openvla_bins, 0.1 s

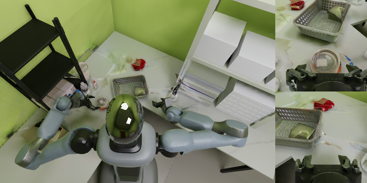R 153 68 1331, -26 -26 93, 94 -27 19, 71. L -318 87 1328, 58 3 81, 53 74 -41, 103. Camera 1287, 2 -49 -87

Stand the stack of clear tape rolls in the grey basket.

142 130 127 133 122 122 158 128 128 128 128 128 128 255
